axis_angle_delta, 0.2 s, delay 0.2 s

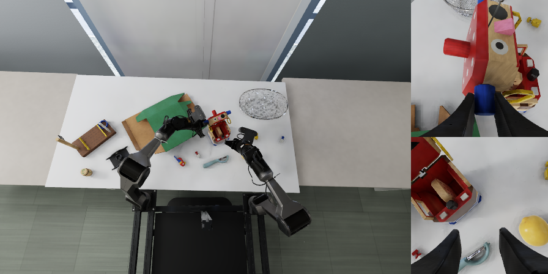R 284 -182 205, 50 8 -86, -17 -97 -19, 37. L 396 -9 183, 35 -64 -69, -88 -47 -2, 20. Camera 0 0 1108, 32 -2 -95, 3 -100 3

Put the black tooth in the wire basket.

right position: 2.7 4.0 -2.7; rotation: -0.45 0.79 -0.42 9.9; gripper: 3.6
left position: 2.2 1.6 -1.3; rotation: 0.04 0.28 0.96 1.8; gripper: 0.0
